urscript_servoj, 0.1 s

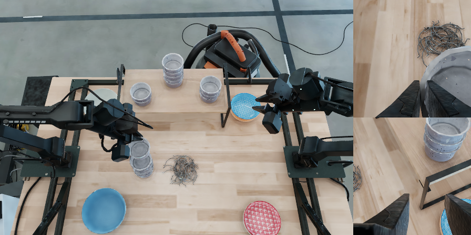R joints -22 50 63 -56 3 1, 105 -239 289, 32 66 -67, 90 -43 1, 27. L joints 7 64 50 -34 4 5, 29 144 199, 1 -65 -76, -100 -2 0, 6. Camera -298 4 1022, 44 2 -90, 0 -100 -2
servoj([-0.3852, 0.8643, 1.1021, -0.9843, 0.0531, 0.0130]) # right
rq_move(168) # right
servoj([0.1231, 1.1244, 0.8693, -0.5872, 0.0637, 0.0809]) # left
rq_move(237) # left

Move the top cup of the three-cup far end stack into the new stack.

rq_move(167) # right
servoj([0.0353, 1.1148, 0.8356, -0.5597, -0.0001, 0.0082]) # left
rq_move(255) # left
